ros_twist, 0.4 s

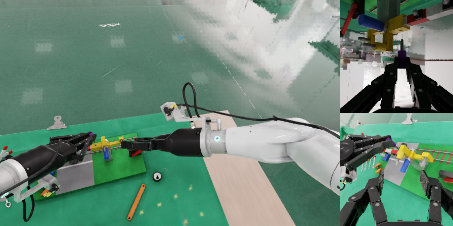R 553 -60 199, 43 75 -50, 44 -66 -61, 59. L 619 60 170, 64 -57 -52, 65 76 -2, 13. Camera 231 -48 742, 59 -23 -77, -24 -97 9

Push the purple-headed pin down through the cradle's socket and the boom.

right_twist: {linear: {x: 0.001, y: -0.001, z: 0.001}, angular: {x: 0.00, y: 0.00, z: 0.00}}
right_gripper: {position: 0.059}
left_twist: {linear: {x: 0.002, y: 0.000, z: -0.006}, angular: {x: 0.00, y: 0.00, z: 0.01}}
left_gripper: {position: 0.000}
